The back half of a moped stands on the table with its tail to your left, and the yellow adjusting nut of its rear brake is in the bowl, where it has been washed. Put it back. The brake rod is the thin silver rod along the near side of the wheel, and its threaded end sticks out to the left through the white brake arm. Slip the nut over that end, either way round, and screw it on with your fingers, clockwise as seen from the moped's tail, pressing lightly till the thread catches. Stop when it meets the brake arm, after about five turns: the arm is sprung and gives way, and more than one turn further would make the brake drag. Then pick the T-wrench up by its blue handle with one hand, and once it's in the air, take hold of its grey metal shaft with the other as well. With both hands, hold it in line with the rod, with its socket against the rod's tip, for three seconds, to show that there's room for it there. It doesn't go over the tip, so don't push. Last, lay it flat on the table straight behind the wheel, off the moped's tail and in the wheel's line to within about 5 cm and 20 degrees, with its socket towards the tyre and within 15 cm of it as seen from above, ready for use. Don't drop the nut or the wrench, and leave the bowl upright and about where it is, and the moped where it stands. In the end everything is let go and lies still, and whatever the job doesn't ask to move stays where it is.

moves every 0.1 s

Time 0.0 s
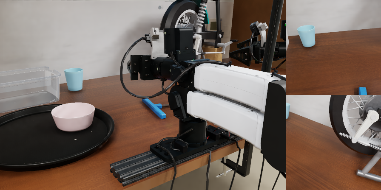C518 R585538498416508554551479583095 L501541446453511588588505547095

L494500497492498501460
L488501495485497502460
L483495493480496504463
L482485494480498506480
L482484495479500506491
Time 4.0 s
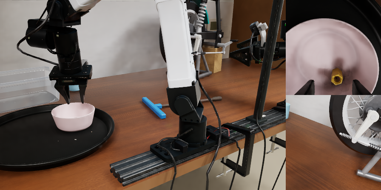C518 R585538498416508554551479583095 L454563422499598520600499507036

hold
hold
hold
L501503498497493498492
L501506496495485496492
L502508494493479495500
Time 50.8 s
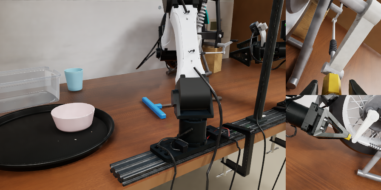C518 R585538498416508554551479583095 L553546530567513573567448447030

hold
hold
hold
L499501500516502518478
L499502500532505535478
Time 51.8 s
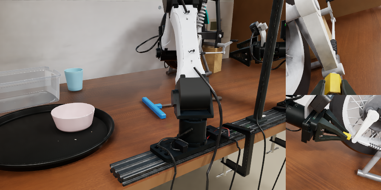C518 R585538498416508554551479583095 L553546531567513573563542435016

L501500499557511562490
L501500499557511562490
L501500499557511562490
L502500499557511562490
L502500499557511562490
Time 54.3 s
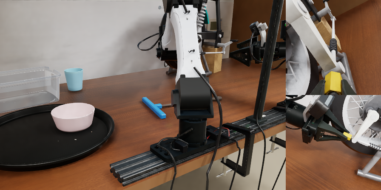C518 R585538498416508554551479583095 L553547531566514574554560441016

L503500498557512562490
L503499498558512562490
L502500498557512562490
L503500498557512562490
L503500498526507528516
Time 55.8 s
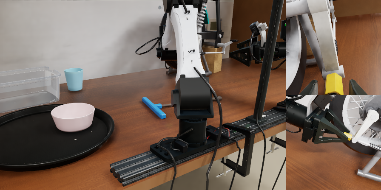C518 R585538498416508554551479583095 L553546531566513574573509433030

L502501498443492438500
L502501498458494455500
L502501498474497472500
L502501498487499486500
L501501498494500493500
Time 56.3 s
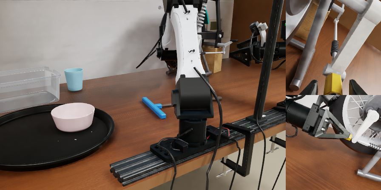C518 R585538498416508554551479583095 L554546531566513574569450447030

L501501498497501496500
L501501498
L502501498
L502501499
hold
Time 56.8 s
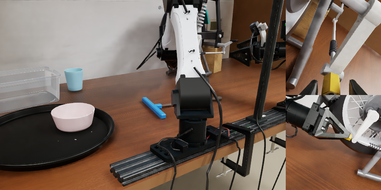C518 R585538498416508554551479583095 L554546531567513573567447448030

hold
hold
L500502500
L500502500
L500502500516503518478
L500502500532505535478
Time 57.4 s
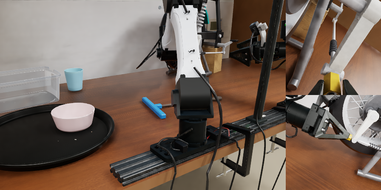C518 R585538498416508554551479583095 L554547531567513573570455444017

L500501500545507549490
L500500499551509555494
L500500499554510559494
L501500499556511561494
L502500499557511562490
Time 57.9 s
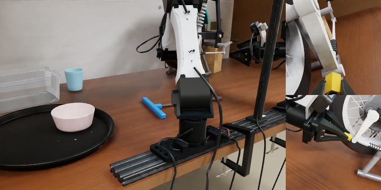C518 R585538498416508554551479583095 L553547531566513574563543436015

L502500499557511562490
L502500499556511561490
L502500499556511561490
L502500499556511561490
L502500499556512562490
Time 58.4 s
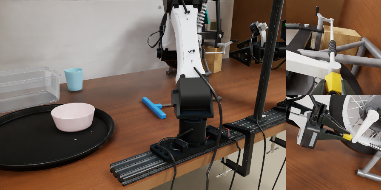C518 R585538498416508554551479583095 L553546532566513574499599484015

L502500498525506528516
L502500498493501493516
L502500498467496465512
L501501499454493451500
L500501500447492444500
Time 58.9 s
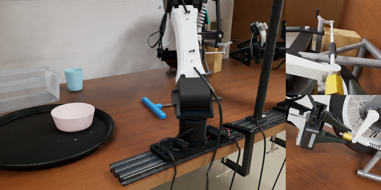C518 R585538498416508554551479583095 L554546531567513573511596473030

L500501500444491440500
L500501500442491439500
L500501500441491438500
L500501500441491438500
L500501500441490438500
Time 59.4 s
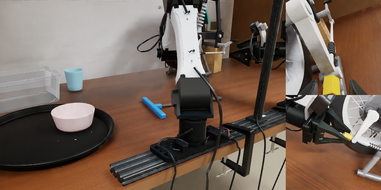C518 R585538498416508554551479583095 L554546531567512573568530432030

L499501500441490438500
L499501501441490438500
L500501500472495472478
L500501500504501506478
L500501500530505533489
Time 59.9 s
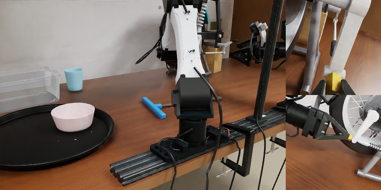C518 R585538498416508554551479583095 L554546531566513574574475437015

L501500499544508548494
L501501499551510555494
L501501499554510559494
L502501499555511560490
L502501499556511561490
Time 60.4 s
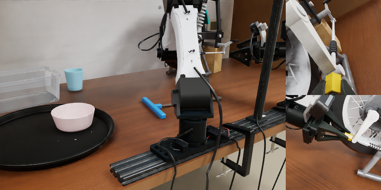C518 R585538498416508554551479583095 L554546531566513574554561441015

L502501499556511561490
L502501499556511562490
L502501499556511562490
L502500499556511562490
L502500499524506527517
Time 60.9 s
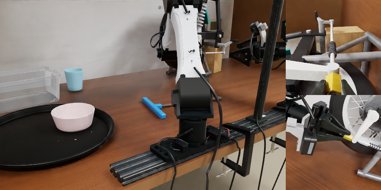C518 R585538498416508554551479583095 L554546531566513574486599496017

L502500499493501493517
L502500499467496465512
L501501500454493451500
L500501501447492444500
L500501501444491441500
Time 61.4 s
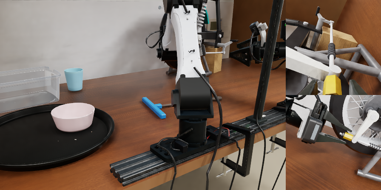C518 R585538498416508554551479583095 L554547531567513573525589462030

L500500501442491439500
L500499501442490438500
L500499501441490438500
L499500501441490438500
L499499501441490438500
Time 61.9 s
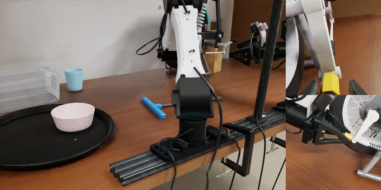C518 R585538498416508554551479583095 L554547531567513573572510432030

L500499501441490438500
L500499501457493455500
L500499501473495472500
L499499501486498486500
L499499501493499493500
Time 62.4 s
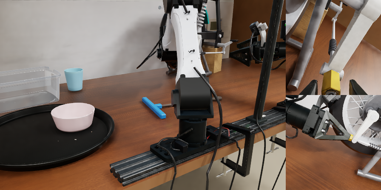C518 R585538498416508554551479583095 L555547531567513573568451446030

L500499501496499496500
L500499501497499498500
hold
L499498501
L499496502
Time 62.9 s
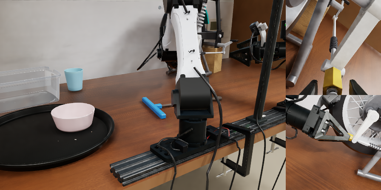C518 R585538498416508554551479583095 L555548531568514572567447448030

L499496502
L499496502518503517478
L499496502534505534478
L500496502547508548490
L501496501554510556494
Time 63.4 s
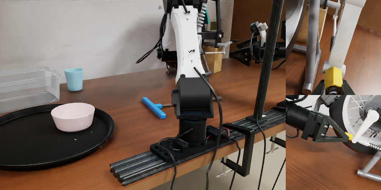C518 R585538498416508554551479583095 L554548531566515573575483436015

L501495500557511560494
L502495500559512561494
L503495499559513562490
L504495498559514563490
L505496497559514563490
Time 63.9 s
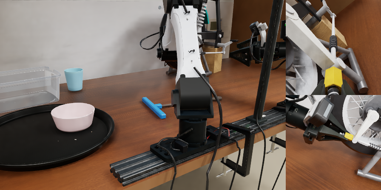C518 R585538498416508554551479583095 L553548532564515575544574449014

L506496496558515563490
L506497496558515563490
L505498495558515563490
L505499495526509528517
L505501494494503493517
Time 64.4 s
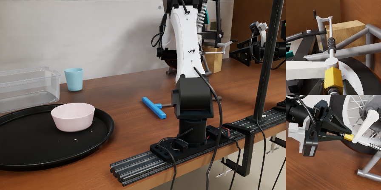C518 R585538498416508554551479583095 L553546533565513575482598498024

L505501495468498465512
L503502496455495451500
L503502496448493444500
L502502497445492440500
L502502497443492439500
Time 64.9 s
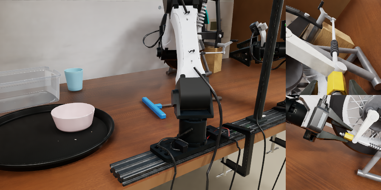C518 R585538498416508554551479583095 L553546532566513574539578451030

L502502497443492438500
L502502497443492438500
L502503497442492438500
L502503497442492438500
L502503497442491438500
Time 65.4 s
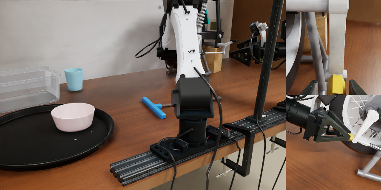C518 R585538498416508554551479583095 L554546532566513574575488435030

L502503497458494455500
L501503497474497472500
L501503497487499486500
L501503497493500493500
L502503497497501497500
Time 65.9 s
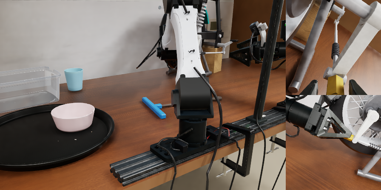C518 R585538498416508554551479583095 L554546532566513574568449448030

L502503497
L501503497
L501503497
L501503498
L501502499
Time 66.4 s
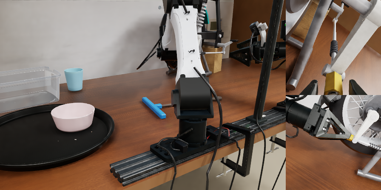C518 R585538498416508554551479583095 L554547531567513573567447448030

hold
hold
L490500490500500500517
L481498480500500500517
L475495472500499503508
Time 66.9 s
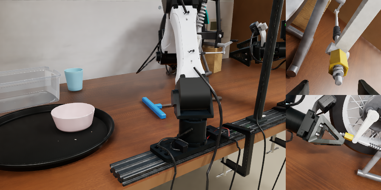C518 R585538498416508554551479583095 L552552527568516572566444450046

L470481471503498505500
L473472472506497511500
L478475471506497515500
L481482471505496520500
L480487473505495524500
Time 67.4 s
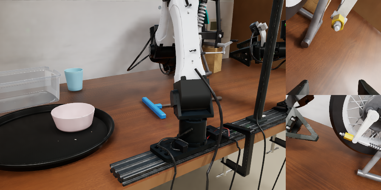C518 R585538498416508554551479583095 L544552513563529572574449455046

L477489476505494527500
L475490478505495529500
L474491479503496530500
L474492479502498530500
L474492479502500531500
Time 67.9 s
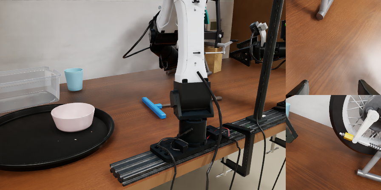C518 R585538498416508554551479583095 L539554500551552569586470459046

L474494479501502530500
L475494479500504530500
L474493480499506530500
L474490483500508529500
L473485487501509528500
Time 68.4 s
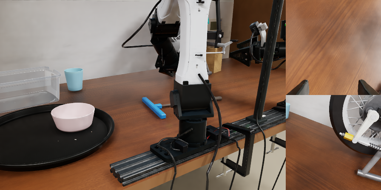C518 R585538498416508554551479583095 L534560487538574555587490452046

L474482489501510527500
L474483488499512526500
L475483488498513525500
L475484488498514524500
L475485488498515523500
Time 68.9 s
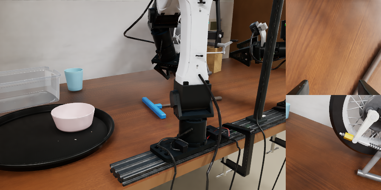C518 R585538498416508554551479583095 L528561476527589537578503438046

L475486488497516522500
L475487487496517521500
L476488487495517520500
L476491487493518518500
L477493487492518517500
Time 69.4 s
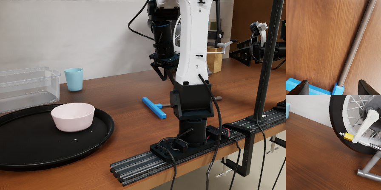C518 R585538498416508554551479583095 L523560467515597520561507421046

L481494494495513513500
L482494494495513511500
L483494493494512510500
L484494493494512509500
L486494498497508507500
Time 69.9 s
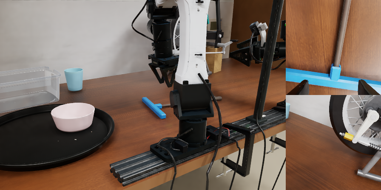C518 R585538498416508554551479583095 L520562463508599507547503412046

L487493499498507507500
L487493498498507507500
L487494496497507507500
L487494496496507506500
L487494496496507506500
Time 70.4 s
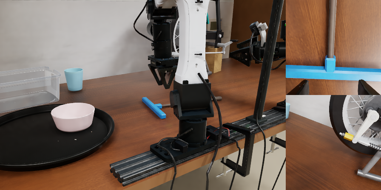C518 R585538498416508554551479583095 L518562460504600501538499408046

L488493499498506506500
L489492501499504505500
L491492503500502504500
L492492504501501503500
L493492504501500503500
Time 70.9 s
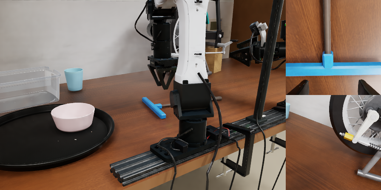C518 R585538498416508554551479583095 L517562459502600498534498406046

L493492504501500503500
L494494503
L496497501
L498498500
hold
